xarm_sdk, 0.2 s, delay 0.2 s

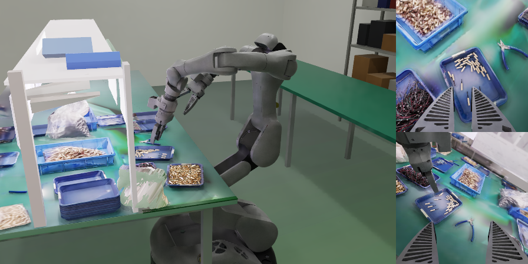R 366 -260 216, 76 2 -64, 34 -86 37, 119. L 533 -95 109, 26 -27 -93, -71 -70 0, 39. Camera 948 1693 812, -32 -88 -34, -94 34 0
right.set_servo_cartesian([365.9, -259.8, 216.4, 149.9, -41.9, 42.7])
right.set_gripper_position(840)
left.set_servo_cartesian([533.5, -94.7, 108.6, 179.8, -22.1, -45.4])
left.set_gripper_position(279)

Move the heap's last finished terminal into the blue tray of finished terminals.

right.set_gripper_position(845)
left.set_servo_cartesian([532.8, -93.9, 109.8, 179.8, -22.0, -45.4])
left.set_gripper_position(285)
